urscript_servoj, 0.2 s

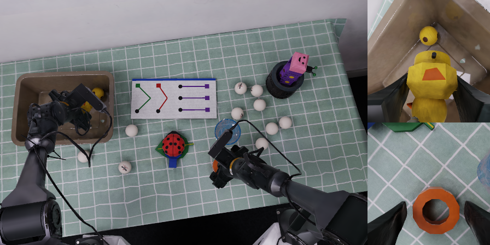R joints 42 89 -30 1 20 -3, 196 -124 30, 17 18 -97, 67 -74 -2, 76. L joints 2 106 -70 -9 39 61, 422 287 98, 35 -5 -93, -77 -59 -26, 58. Camera 123 6 1002, 22 -3 -97, -14 -99 0
servoj([0.7249, 1.5547, -0.5321, 0.0222, 0.3544, -0.0467]) # right
rq_move(62) # right
servoj([0.0329, 1.8501, -1.2305, -0.1504, 0.6788, 1.0573]) # left
rq_move(107) # left

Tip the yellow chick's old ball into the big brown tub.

rq_move(59) # right
servoj([0.0021, 1.7230, -1.1287, -0.1898, 0.6140, 1.0054]) # left
rq_move(132) # left
